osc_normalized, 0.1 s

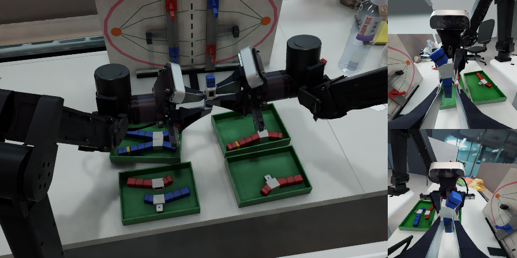R 338 4 174, 1 100 -8, 98 1 20, 16. L 340 16 154, 6 -100 -7, -98 -4 -19, 28. Camera -148 109 715, 60 -8 -79, -14 -99 0

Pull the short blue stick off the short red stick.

[0.000, 0.000, 0.000, 0.000, 0.000, 0.000, 1.00, 0.000, 0.000, 0.000, 0.000, 0.000, 0.000, 0.35]
